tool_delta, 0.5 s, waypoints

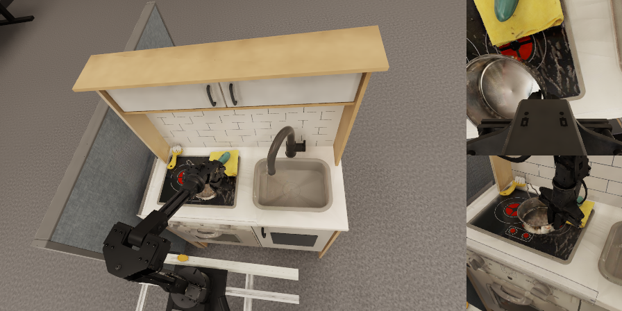R -182 687 296, -13 99 8, 91 16 -38, 7. Camera 764, -17 85 50, 98 19 0

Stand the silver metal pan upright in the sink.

R537655494503488435493
